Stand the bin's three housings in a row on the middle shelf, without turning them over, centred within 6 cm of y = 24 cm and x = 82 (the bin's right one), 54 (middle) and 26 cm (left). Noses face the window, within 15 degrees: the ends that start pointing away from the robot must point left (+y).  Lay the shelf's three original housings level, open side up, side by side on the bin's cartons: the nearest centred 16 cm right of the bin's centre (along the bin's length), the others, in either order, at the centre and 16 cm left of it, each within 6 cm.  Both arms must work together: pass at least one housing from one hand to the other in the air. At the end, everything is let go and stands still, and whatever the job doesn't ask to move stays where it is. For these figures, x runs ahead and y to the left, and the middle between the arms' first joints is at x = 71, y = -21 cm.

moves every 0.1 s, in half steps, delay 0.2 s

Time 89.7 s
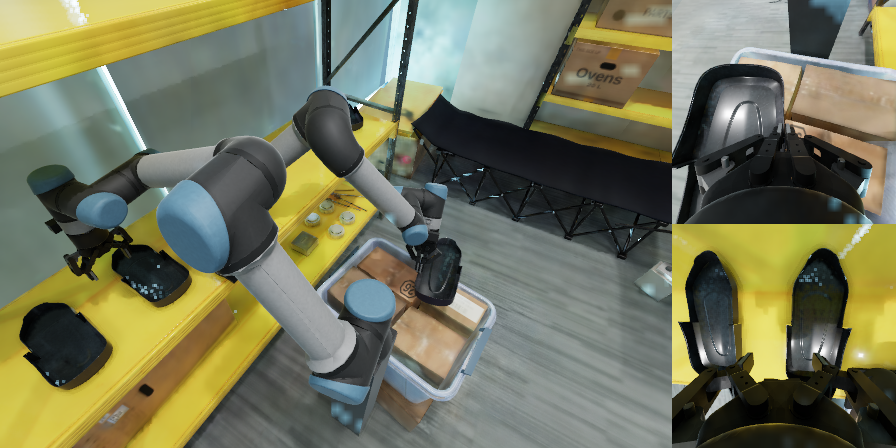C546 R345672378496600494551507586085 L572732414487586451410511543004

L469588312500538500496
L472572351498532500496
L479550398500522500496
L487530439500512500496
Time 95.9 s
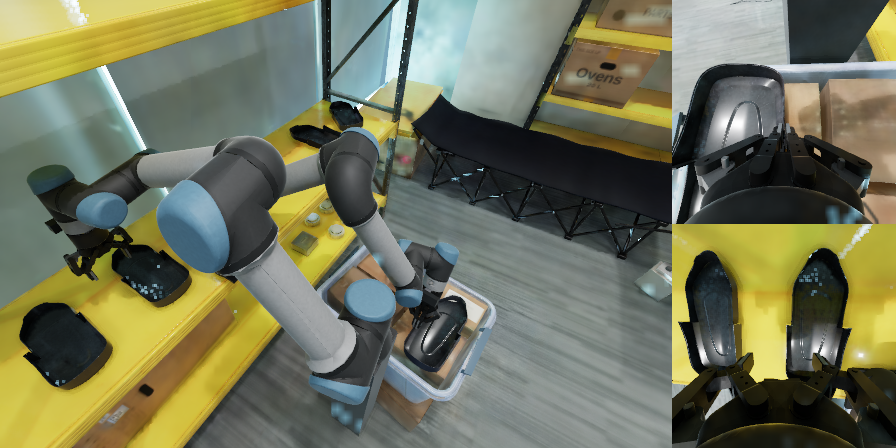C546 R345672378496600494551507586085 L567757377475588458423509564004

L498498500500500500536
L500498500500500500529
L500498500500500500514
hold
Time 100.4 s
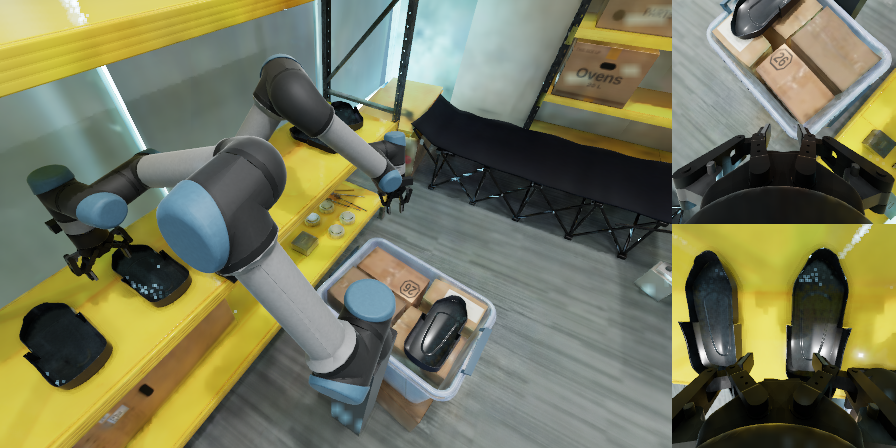C546 R345672378496600494551507586085 L555715483510596473402506484040

L413460677513462504500
L363444725517448505500
L390456673513460506500
L319434739518442509500
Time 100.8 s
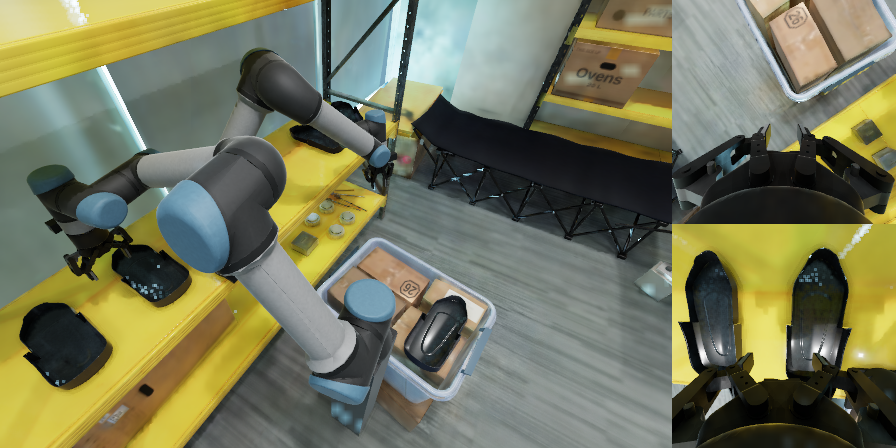C546 R345672378496600494551507586085 L542709512513598482407506463040

L350446689516454507500
L288430728518440509500
L332446671514454508500
L284434695516444509500
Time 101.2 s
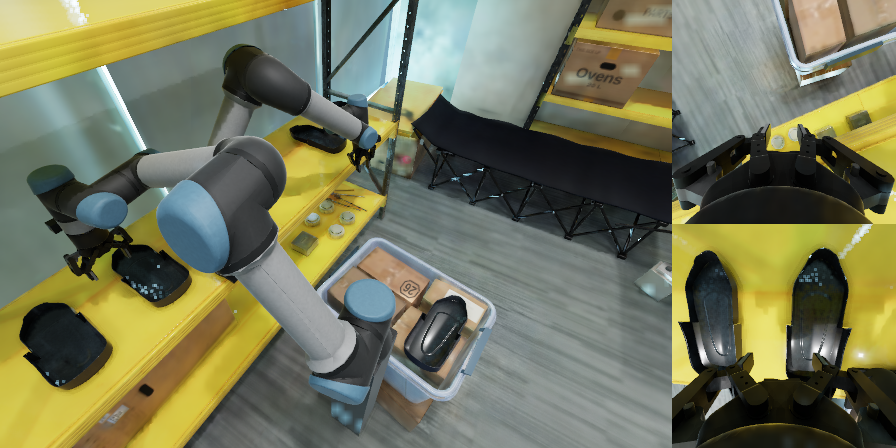C546 R345672378496600494551507586085 L524703537513599491417506445040

L331448643513458506500
L295440654514452508500
L279436649514450510500
L320448617512460508500
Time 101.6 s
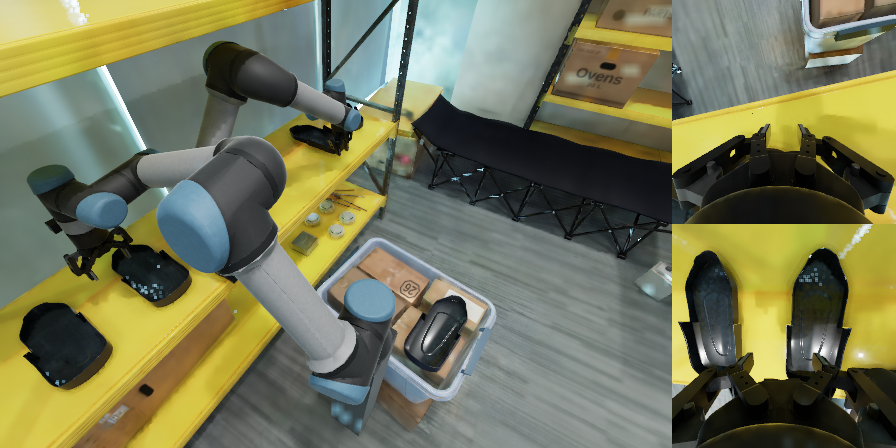C546 R345672378496600494551507586085 L502696558511599500430508429040

L328450601512462508500
L367460573509472506500
L408470550507480503500
L443480531504488501500
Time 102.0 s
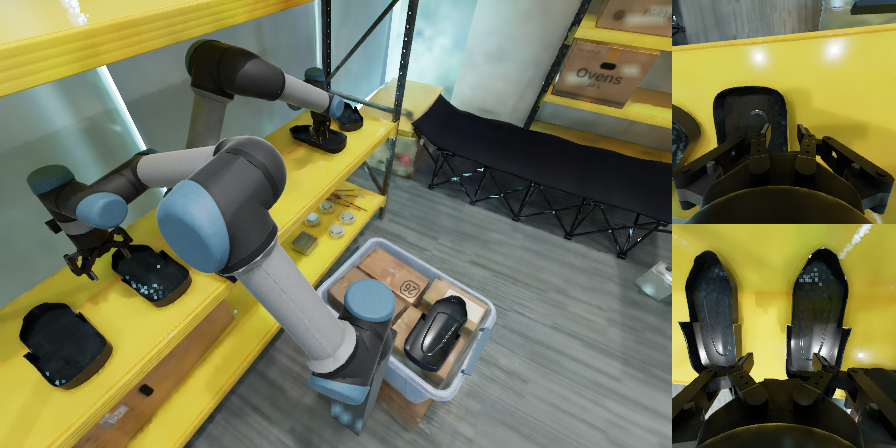C546 R345672378496600494551507586085 L479690573507600506443509418040

L469486518502492502500
L486492511
L493494505
L497494505
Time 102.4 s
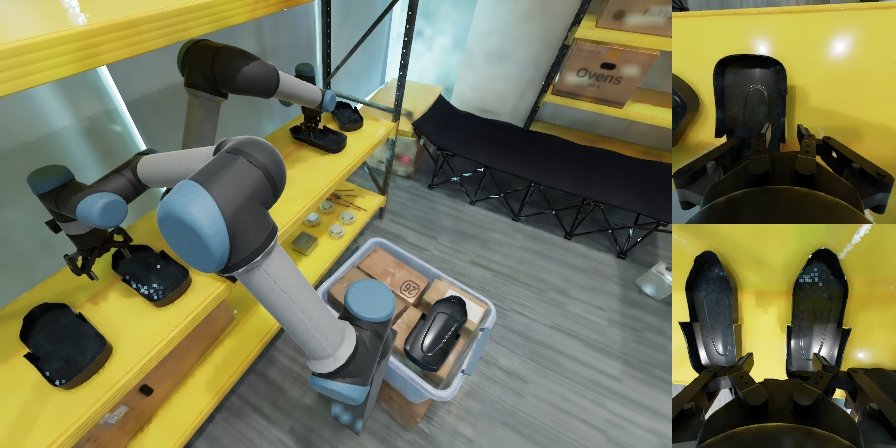C546 R345672378496600494551507586085 L470688578506599508448510415040

L498496502
hold
hold
hold
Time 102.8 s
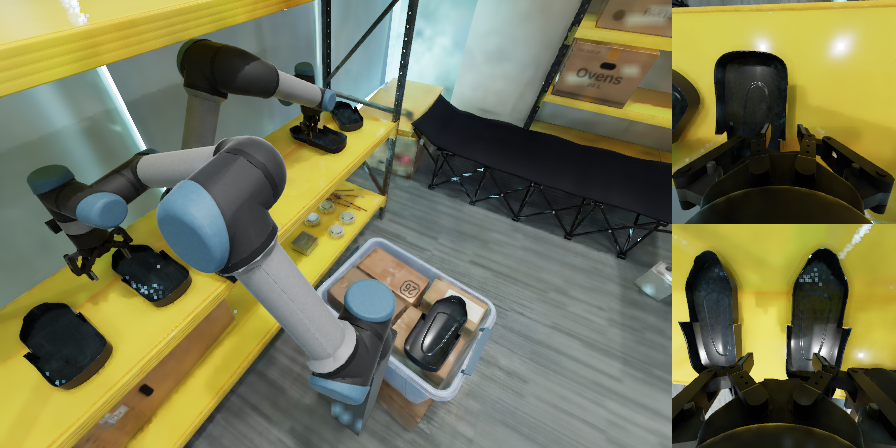C546 R345672378496600494551507586085 L470687578505599509449510415040

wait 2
L500534502
L499598506500502502500
L497630507
L497620505
L496592501
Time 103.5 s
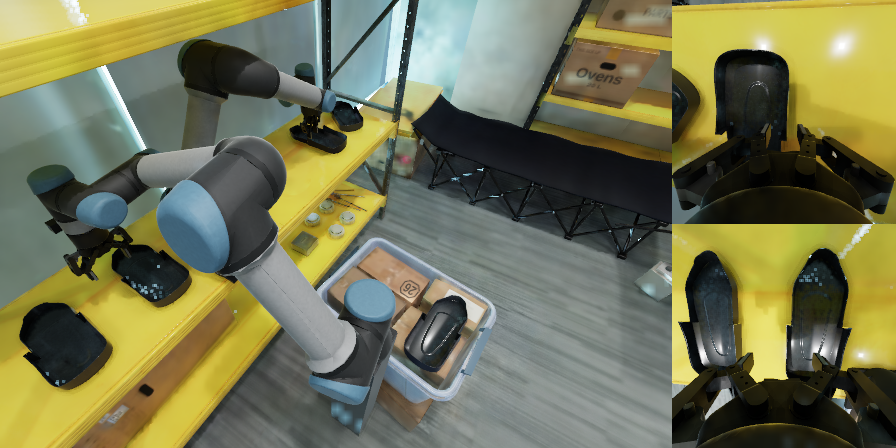C546 R345672378496600494551507586085 L470690579505599509449511415040

L496558499
L495536497
L495524497
L495520495
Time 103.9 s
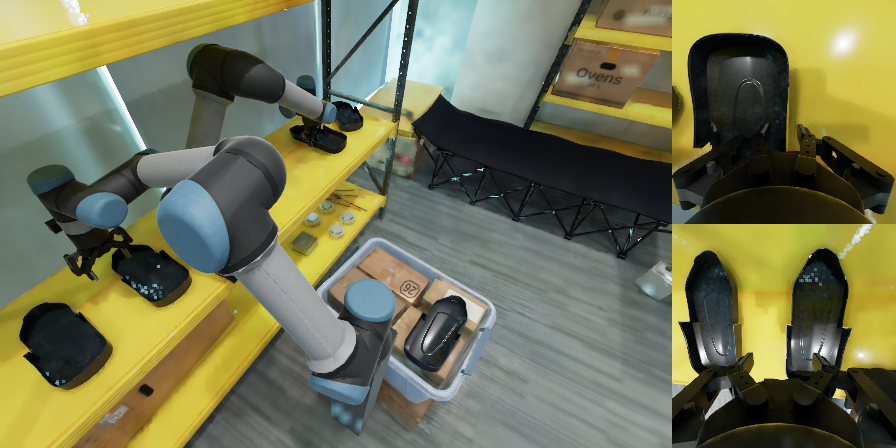C546 R345672378496600494551507586085 L470701580505599510449511415040

L497516496
L497510496
L498506498
hold
